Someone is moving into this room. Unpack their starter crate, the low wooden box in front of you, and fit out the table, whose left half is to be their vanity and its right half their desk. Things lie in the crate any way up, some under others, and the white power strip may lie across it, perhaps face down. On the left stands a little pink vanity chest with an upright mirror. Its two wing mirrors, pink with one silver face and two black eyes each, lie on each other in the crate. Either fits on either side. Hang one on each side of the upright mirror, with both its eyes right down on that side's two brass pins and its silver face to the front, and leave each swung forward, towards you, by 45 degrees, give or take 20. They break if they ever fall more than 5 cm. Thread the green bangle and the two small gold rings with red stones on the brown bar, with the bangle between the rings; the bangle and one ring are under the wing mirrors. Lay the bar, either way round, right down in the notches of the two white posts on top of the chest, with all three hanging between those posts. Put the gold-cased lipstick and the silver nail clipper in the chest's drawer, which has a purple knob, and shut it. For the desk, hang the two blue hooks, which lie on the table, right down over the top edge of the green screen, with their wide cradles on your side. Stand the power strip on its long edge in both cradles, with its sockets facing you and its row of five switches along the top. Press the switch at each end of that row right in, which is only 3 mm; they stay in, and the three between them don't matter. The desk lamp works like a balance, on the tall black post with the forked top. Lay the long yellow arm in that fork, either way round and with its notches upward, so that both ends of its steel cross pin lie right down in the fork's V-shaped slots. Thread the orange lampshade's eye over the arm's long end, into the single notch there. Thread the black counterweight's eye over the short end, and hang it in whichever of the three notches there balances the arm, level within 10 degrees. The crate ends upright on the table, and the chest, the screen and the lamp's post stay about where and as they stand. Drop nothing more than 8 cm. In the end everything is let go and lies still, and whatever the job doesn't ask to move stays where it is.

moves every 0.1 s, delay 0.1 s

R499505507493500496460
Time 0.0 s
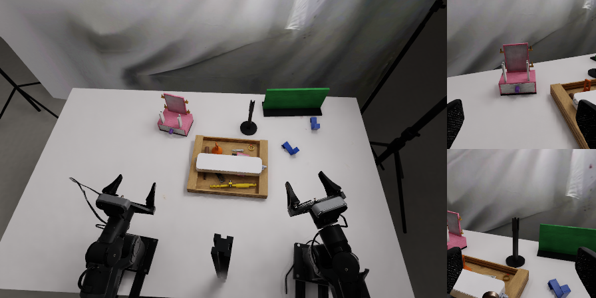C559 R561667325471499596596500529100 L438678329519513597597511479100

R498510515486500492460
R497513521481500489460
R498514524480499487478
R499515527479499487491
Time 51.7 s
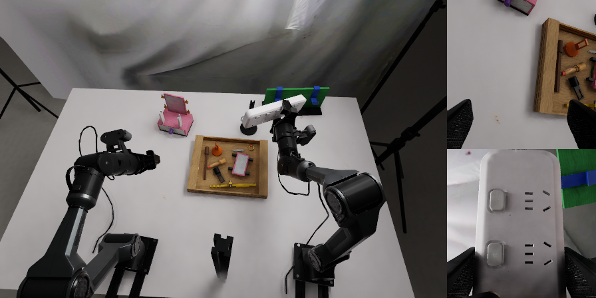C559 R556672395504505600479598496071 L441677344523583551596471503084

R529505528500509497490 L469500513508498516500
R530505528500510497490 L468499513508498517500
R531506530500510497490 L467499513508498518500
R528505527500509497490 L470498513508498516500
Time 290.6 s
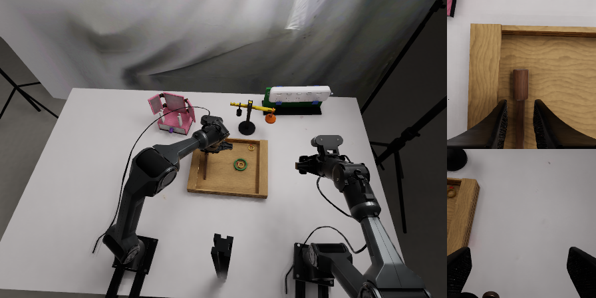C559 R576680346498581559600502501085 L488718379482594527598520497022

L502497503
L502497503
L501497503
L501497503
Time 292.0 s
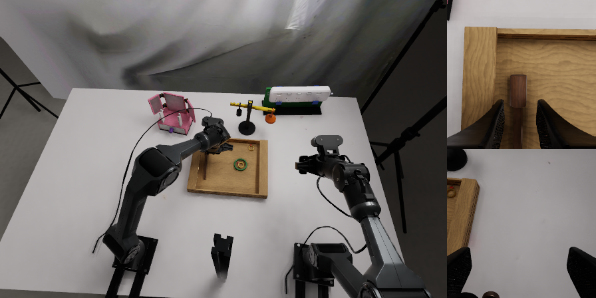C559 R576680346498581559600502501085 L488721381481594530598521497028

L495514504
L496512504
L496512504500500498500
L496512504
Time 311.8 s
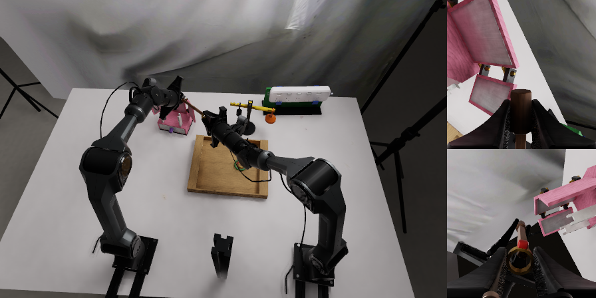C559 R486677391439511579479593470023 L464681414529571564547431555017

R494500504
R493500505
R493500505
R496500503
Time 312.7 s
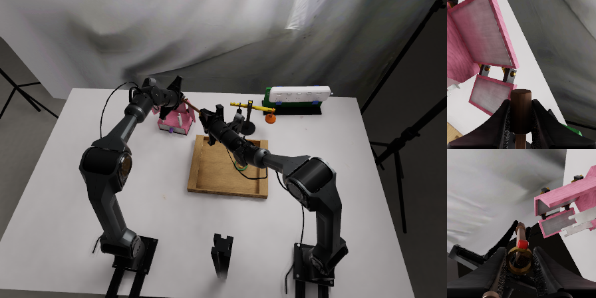C559 R484678394439511579478593470023 L463681414529571564547431555017

R487503512
R484503513
R484502513
R484502512
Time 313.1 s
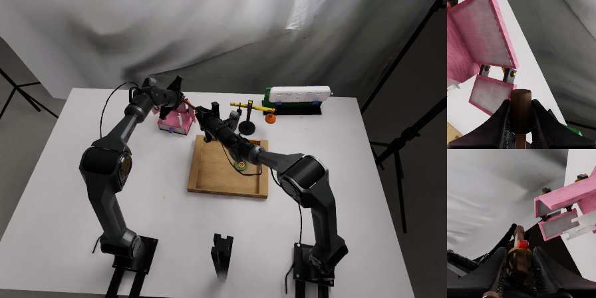C559 R480679398439511578479593471023 L463681414529571564547431555017

R487502511
R489501510
R493501506
R497500502
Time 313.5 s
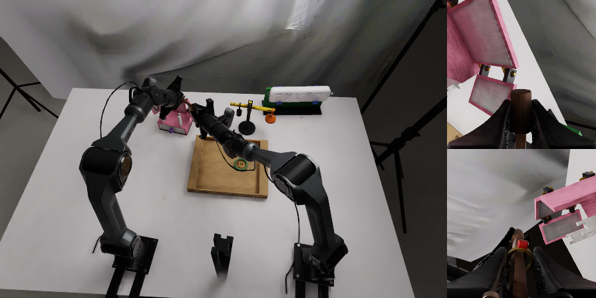C559 R475679402439511579479593470023 L463681414529571564547431555017

hold
hold
R499499500500500500514
R499499500500500500514
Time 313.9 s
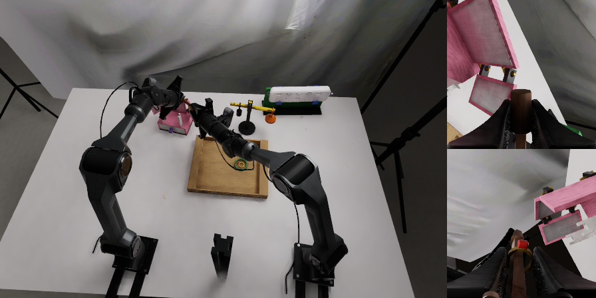C559 R475680402439511579479593470023 L463681414529571564547431555017

R500499500500500501511
hold
hold
hold
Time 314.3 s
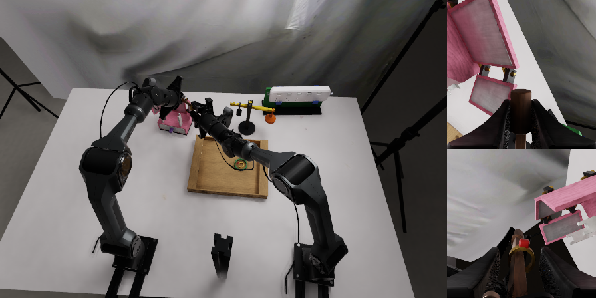C559 R475679402439511579479593470035 L463681414529571564547431555017

hold
hold
hold
R508500494
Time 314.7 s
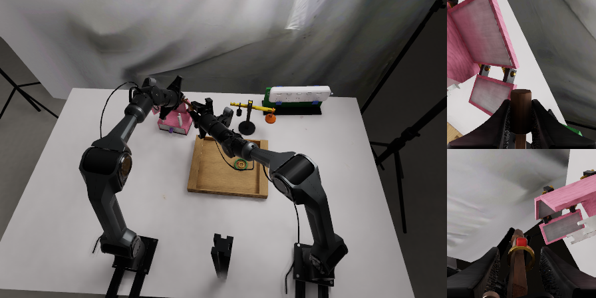C559 R475679402439511579478593470035 L463681414529571564547431555017

R515499489
R523498482
R525493480
R525491483
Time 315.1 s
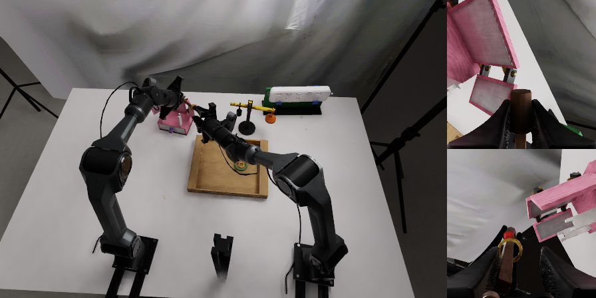C559 R479681397439513578478592468035 L463681414529571564547431555016

R517491491
R515491493
R514492493
R514493492
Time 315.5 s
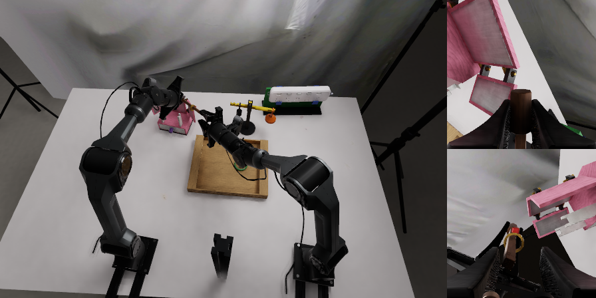C559 R484681393439512578478592469035 L463681414529571564547431555017

R513493493
R511492495
R511492495
R510493496
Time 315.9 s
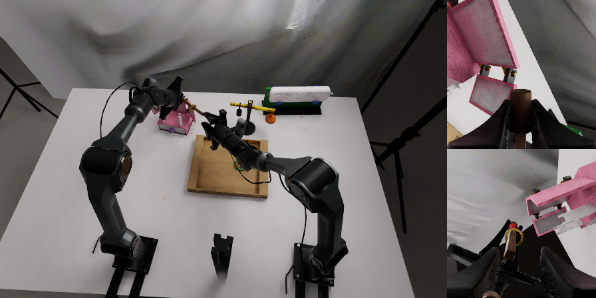C559 R487680390439512578478592469035 L463681414529571564547431555017

R511494496
R509494497
R507493499
R504493500
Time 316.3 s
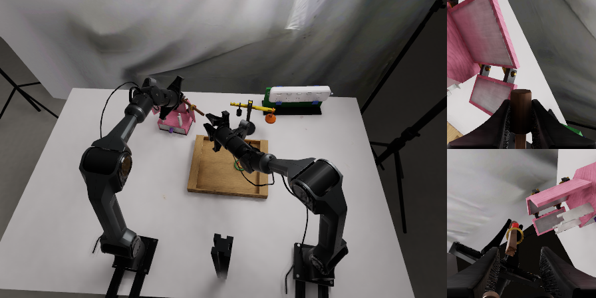C559 R489680389439512578478592469035 L463681414529571564547431555017

R504493501
R504494501
R504494501
R503495501
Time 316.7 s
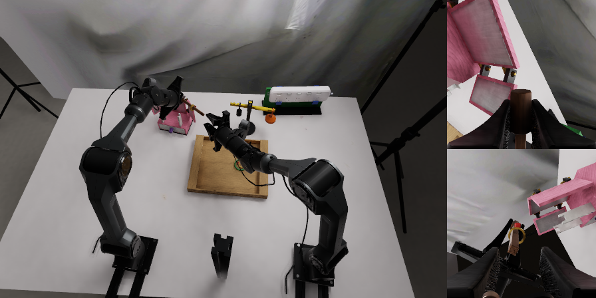C559 R489679389439511578478593469035 L463681414529571564547431555017

R502497500
hold
hold
hold
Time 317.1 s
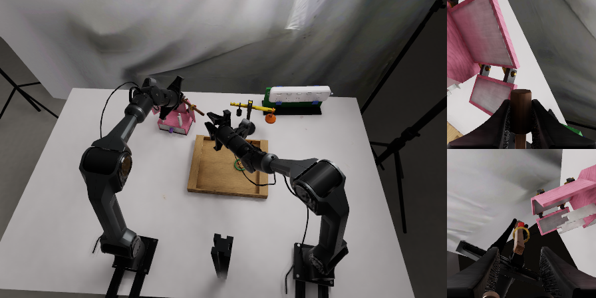C559 R490678389439511578478593470035 L463681414529571564547431555017

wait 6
R505508497494501494533
R510516494488501488533
R514524492483501483518
R517530492481502482500
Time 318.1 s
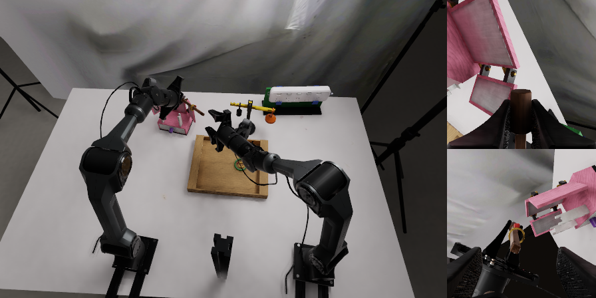C559 R491680387440519578483592464067 L463681414529571564547431555017

R518532491480502482500
R517530491480502482500
R518528491480501483500
R518527490480501483500
